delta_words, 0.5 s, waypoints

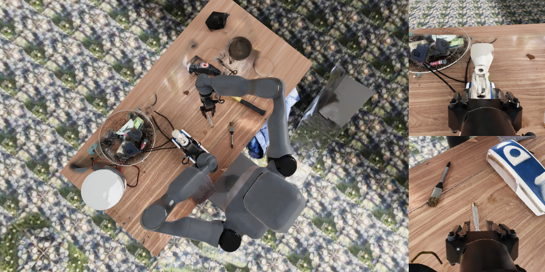R 33 1439 267, 11 90 -42, -96 -1 -27, 35. L -125 1365 117, -47 76 44, 68 0 74, 51. Camera 1487, 0 99 10, 100 0 0

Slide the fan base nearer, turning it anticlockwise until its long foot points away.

R down 2 tipaway 0 open 1 L right 10 near 6 ccw 4 close 41
